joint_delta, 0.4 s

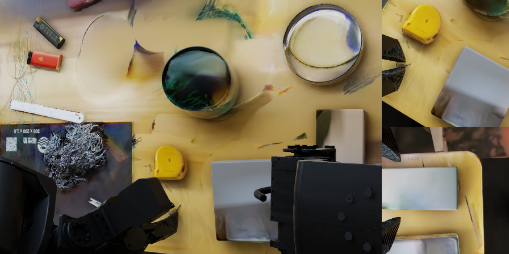R joints -23 -36 64 -102 65 -30 76, 243 -101 9, 0 0 -100, 2 100 0, 86. L joints -29 53 -74 -123 72 69 34, 180 162 15, 6 -10 -99, -85 -53 0, 9. Camera 297 -196 718, 3 42 -91, 1 -91 -42

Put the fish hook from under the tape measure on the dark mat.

R500500500500500500500499 L497533494472483494477491
